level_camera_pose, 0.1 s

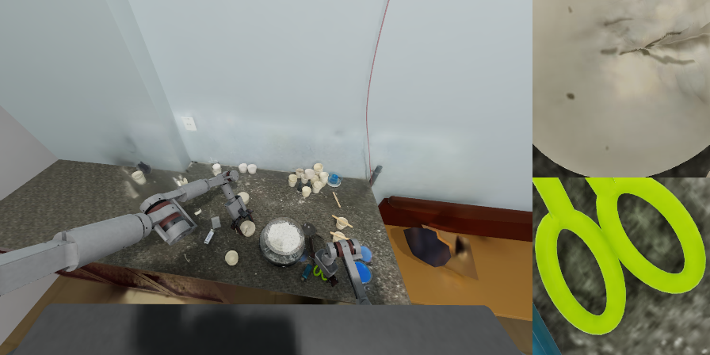R 251 883 253, 14 99 8, 53 0 -85, 78. L -96 876 458, 34 88 -34, -61 -7 -79, 78. Base. Camera 889, 0 73 69, 100 0 0
R563721313514599508553500415078 L476719365534588466439493421078 B500500500

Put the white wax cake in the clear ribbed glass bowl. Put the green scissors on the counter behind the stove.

R562722313514599508552500415078
